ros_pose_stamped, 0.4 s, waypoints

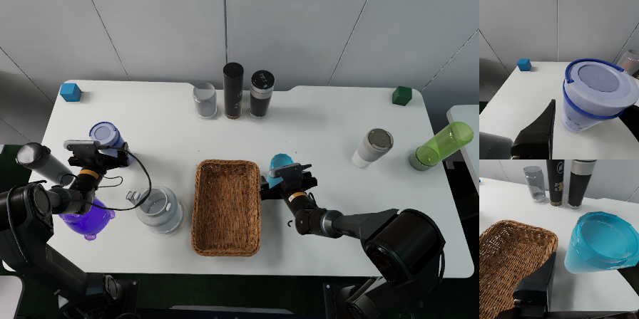R 334 -137 103, 75 21 -63, 27 -96 0, 97. L 409 383 128, 90 -1 -44, -1 -100 1, 97. Camera 5 1 923, 42 -2 -91, 1 -100 2
right_pose: {position: {x: 0.3336, y: -0.1368, z: 0.1034}, orientation: {x: -0.893, y: -0.124, z: -0.429, w: 0.058}}
right_gripper: {position: 0.0974}
left_pose: {position: {x: 0.4085, y: 0.3826, z: 0.1277}, orientation: {x: 0.847, y: 0.001, z: 0.531, w: 0.008}}
left_gripper: {position: 0.0972}

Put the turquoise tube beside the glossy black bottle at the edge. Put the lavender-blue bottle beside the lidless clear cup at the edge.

right_pose: {position: {x: 0.3450, y: -0.1337, z: 0.1046}, orientation: {x: -0.889, y: -0.120, z: -0.437, w: 0.063}}
right_gripper: {position: 0.0980}
left_pose: {position: {x: 0.4192, y: 0.3821, z: 0.1282}, orientation: {x: 0.844, y: -0.006, z: 0.537, w: 0.005}}
left_gripper: {position: 0.0980}
